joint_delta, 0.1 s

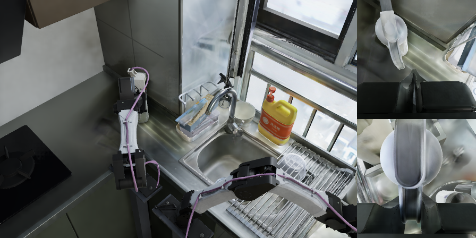R joints -59 128 102 -13 -29 -19, 362 -599 101, 76 -33 -56, -42 -91 -3, 18. L joints 53 36 39 -36 18 6, 177 284 185, 72 44 -53, 56 -82 8, 0. Camera -422 -530 1126, 49 50 -71, 71 -70 0

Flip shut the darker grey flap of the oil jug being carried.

R502501491516532505482 L512561503534425514500
